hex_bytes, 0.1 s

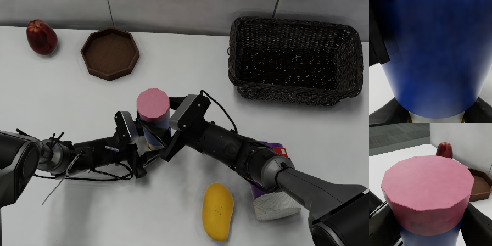R -56 783 374, -81 26 53, 55 0 84, 58. L -56 926 376, 85 39 34, 37 1 -93, 48. Camera 951, 0 91 41, 100 0 0

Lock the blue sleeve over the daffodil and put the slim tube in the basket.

7EE8087FA7FD7E780B86C800800800800800800A1C
